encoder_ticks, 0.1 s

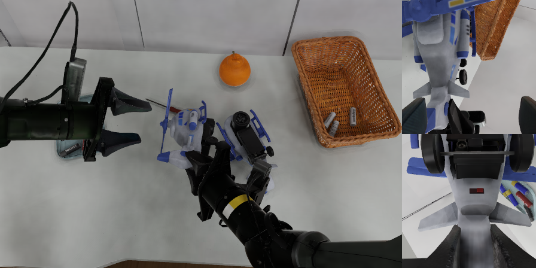R joints 59 105 -36 27 -47 105, 286 37 168, 73 61 -31, -49 15 -86, 16. L joints 2 90 -45 -78 58 17, 323 134 230, 31 -83 -47, 44 -31 84, 66. Camera 16 0 761, 48 4 -88, 7 -100 0
2722,3244,1642,2354,1514,3240,16,2075,3074,1534,1157,2707,2242,66

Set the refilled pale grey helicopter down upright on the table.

2741,3214,1640,2356,1464,3282,0,2075,3074,1534,1157,2707,2242,66
